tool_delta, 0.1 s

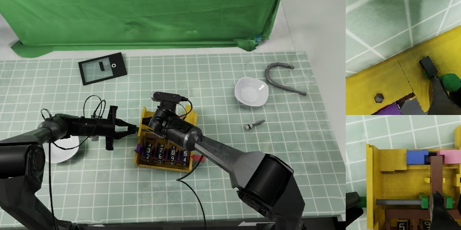R -14 750 330, 3 93 37, 99 2 -13, 25. L -141 797 334, 80 57 19, 11 -45 89, 16. Camera 860, 0 90 44, 100 0 0

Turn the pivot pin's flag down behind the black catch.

R500500500500500500500 L501500501498500502484
